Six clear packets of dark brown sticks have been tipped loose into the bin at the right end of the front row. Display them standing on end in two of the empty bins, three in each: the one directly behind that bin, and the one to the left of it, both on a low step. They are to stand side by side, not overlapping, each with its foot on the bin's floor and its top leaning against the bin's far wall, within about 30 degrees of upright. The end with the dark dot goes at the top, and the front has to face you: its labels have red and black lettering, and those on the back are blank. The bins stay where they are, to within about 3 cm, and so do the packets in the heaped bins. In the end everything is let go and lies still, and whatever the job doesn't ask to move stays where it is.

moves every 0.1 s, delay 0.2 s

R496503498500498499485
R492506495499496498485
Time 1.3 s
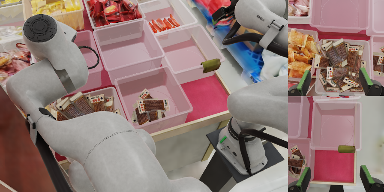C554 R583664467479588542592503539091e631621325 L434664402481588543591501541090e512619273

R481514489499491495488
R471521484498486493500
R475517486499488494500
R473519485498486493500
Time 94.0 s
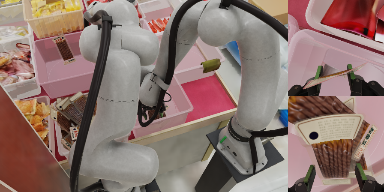C554 R519773419529595486596471501076e562613410 L458734514465591522575513565050e489626391

R500500500500500499460 L501500500500499500517
R500500500500500499460 L501500500500499500517
R500500500500500499460 L501500500500499500517
R500500500500500499460 L501500499500499500510
R500500500500500499460 L502499496
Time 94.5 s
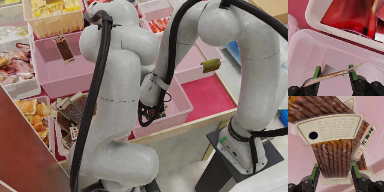C554 R519773419529595486596471501054e562613410 L458733514465591523575513565066e489626391

R500500500500500499460 L504499493
R499495501501500501460 L509494486
R498490501502500503490 L513488480
R496477503503499508490 L516476471500499500517
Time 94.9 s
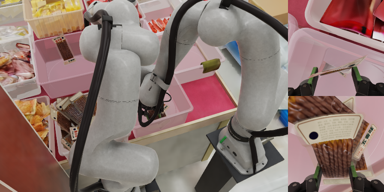C554 R519773419529595486596471501053e562612409 L459733513465591523575513565066e489624390

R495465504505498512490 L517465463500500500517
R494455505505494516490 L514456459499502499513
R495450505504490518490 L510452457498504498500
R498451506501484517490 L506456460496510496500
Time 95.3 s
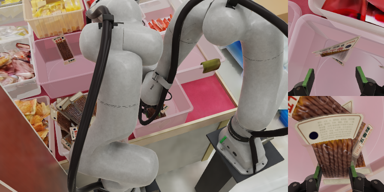C554 R517766420523597490597477501052e567608406 L465725507467591524576511565084e490617383

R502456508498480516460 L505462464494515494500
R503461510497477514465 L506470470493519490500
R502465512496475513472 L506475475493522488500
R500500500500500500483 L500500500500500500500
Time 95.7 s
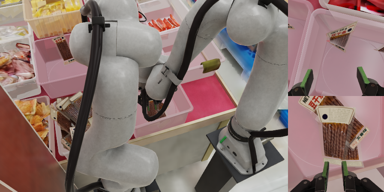C554 R516753422511599493598491519017e578600399 L468712498475594525583507555083e488608373

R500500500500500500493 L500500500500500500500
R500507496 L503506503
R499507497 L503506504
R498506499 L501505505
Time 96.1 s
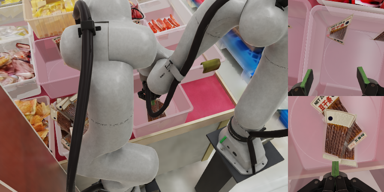C554 R516749424508599493596494526000e583598396 L468708495482595525586504550083e485605368

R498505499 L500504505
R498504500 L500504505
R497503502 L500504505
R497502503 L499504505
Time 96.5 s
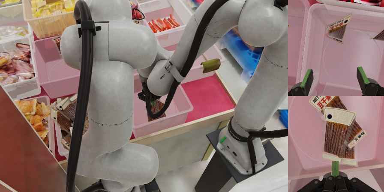C554 R516750423509599493596493525000e582598396 L468709495481595525586504550083e485605368

R497501503 L498503505
R497500502 L498501505
R497500501 L497499506
R498500500 L498498505
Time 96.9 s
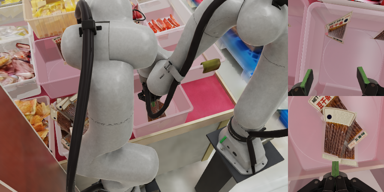C554 R516750423509599492597493525000e582598397 L468710495480595524586505551083e485605369

L499498503
hold
hold
hold
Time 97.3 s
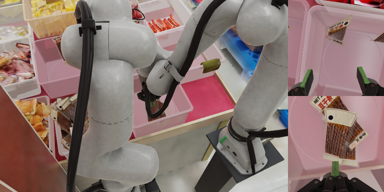C554 R515750423509599492597494525000e582598397 L468710497480595525586505551083e485606370

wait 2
R501503499500501499540
R501506499500503498540
R500514497501507495540
R498521496501510492540
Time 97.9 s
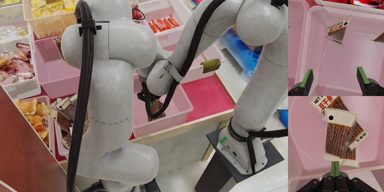C554 R516751423509599492597493524018e580599398 L468710497480595525586505551083e485606370

R496529494501513489540
R494535493502516487540
R496537494502515486531
R498536495502513487521
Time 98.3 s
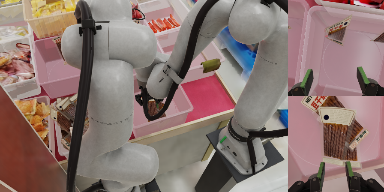C554 R515757421515599493598486513053e575602402 L468710497480595525586505551083e485606370

R499526499501509490511
R502522501501506492500
R504517503501504494500
R505515502501503495500
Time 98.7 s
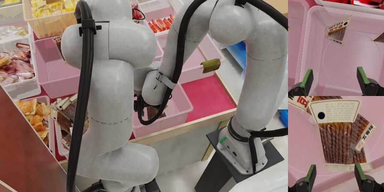C554 R515768419523597491597477502074e566609407 L468710497480595525586505551083e485606370

R503511502501502496500
R502509502502501497500
R501508502
R501508502
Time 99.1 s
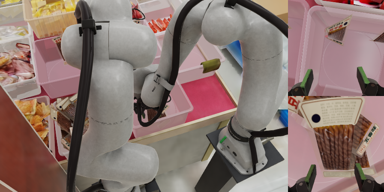C554 R516771419525596491597475501074e563611409 L468710497480595525586505551083e485606370

R501509502
R501507503
R501506503
R500506504
